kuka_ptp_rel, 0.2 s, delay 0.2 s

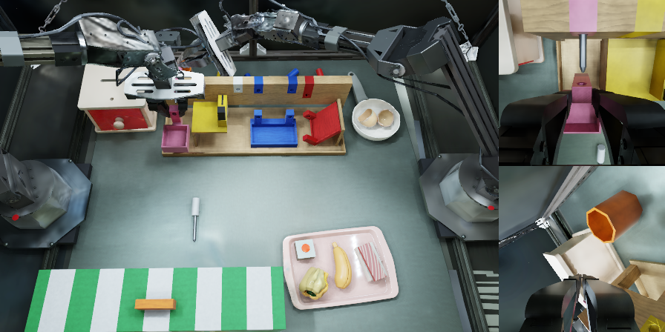R joints -35 48 -32 59 33 46, 311 175 112, 1 86 -50, -50 -43 -75, 0. L joints 26 -1 25 8 62 -68, 168 177 117, 14 0 -99, -1 -100 0, 19. Camera -289 26 770, 44 -1 -90, -2 -100 1

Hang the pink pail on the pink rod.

R: PTP_REL {A1 0.02, A2 0.29, A3 0.46, A4 0.77, A5 0.09, A6 -0.56}
L: PTP_REL {A1 0.69, A2 0.36, A3 -0.42, A4 -0.05, A5 -0.04, A6 0.65}
L: GRIP(0.0)
